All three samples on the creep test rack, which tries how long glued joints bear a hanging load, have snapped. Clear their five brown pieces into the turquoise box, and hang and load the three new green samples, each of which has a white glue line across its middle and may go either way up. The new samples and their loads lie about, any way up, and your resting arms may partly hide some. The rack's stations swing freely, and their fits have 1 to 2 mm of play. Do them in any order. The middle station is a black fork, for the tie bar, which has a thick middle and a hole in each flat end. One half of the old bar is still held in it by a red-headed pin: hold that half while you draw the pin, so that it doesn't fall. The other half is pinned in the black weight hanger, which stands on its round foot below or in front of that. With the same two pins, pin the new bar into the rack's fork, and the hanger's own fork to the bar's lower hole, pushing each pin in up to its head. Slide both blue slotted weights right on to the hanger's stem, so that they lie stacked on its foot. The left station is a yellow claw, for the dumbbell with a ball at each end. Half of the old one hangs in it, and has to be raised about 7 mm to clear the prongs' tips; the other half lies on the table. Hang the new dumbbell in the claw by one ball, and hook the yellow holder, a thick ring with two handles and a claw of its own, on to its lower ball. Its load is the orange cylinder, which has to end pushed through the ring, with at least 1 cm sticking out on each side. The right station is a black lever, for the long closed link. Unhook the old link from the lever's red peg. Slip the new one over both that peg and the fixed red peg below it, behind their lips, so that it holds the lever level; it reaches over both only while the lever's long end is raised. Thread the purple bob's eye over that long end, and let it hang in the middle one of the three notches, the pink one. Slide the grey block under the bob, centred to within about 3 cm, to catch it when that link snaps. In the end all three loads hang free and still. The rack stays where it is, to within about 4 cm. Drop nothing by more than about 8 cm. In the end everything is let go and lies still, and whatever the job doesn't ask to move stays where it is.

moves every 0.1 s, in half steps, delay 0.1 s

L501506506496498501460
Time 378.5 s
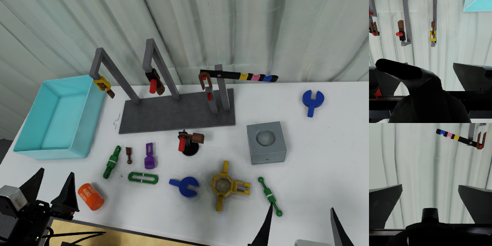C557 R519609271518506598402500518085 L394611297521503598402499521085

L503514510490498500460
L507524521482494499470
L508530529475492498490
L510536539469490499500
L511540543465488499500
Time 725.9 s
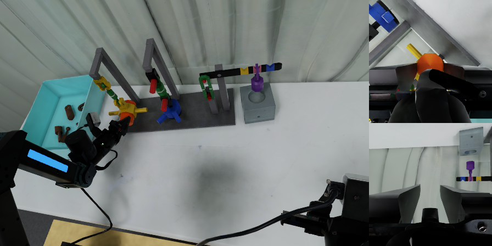C557 R536615279526547585404500529029 L406662358539535585429571504052

L501488506506502499500
L501486506508502499500
L501488506506500499500
L503492504
L502494500
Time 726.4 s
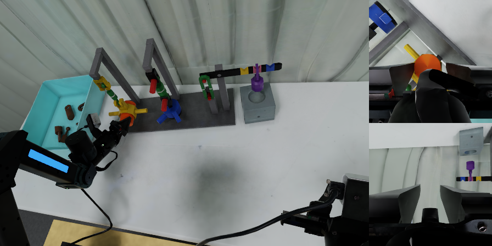C557 R536615279526547585404500529029 L405662358539535585429570504058

L501494496
L496492488
L493488483
L486480474
L482474464
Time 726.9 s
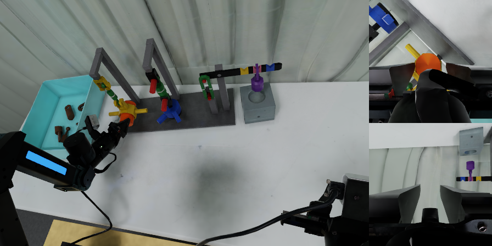C557 R536615279526547585404500529029 L404661355539535585429571503058

L480458459
L479446455
L482438460
L484440464
L490454473
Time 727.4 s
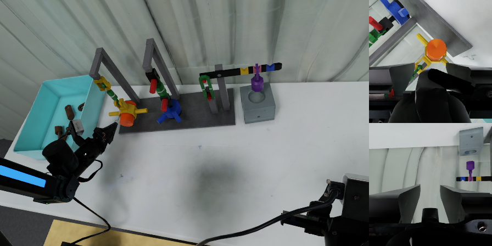C557 R536615279526547585404500529029 L400650347539533586429571505058

L493470481
L498492488
L499498494
L499502496
hold
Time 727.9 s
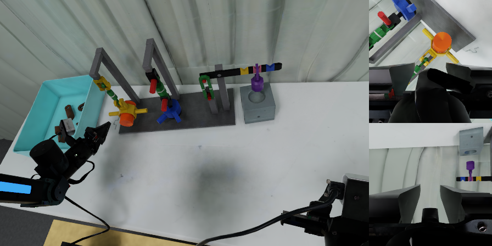C557 R536615279526547585404500529029 L399644344539534586429571504058

hold
hold
hold
hold
hold
hold
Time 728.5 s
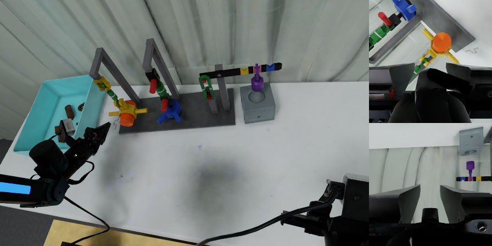C557 R536615279526547585404500529029 L399644344539534585429571504058

hold
hold
hold
hold
hold
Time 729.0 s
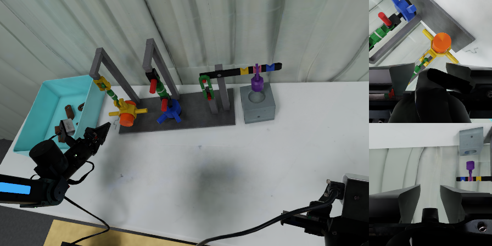C557 R536615279526547585404500529029 L399644343539534585429571504058

hold
hold
hold
hold
hold
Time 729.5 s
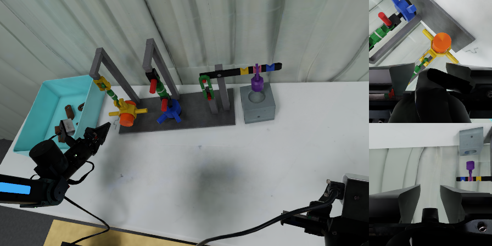C557 R536615279526547585404500529029 L399644343539534585429571504058

done
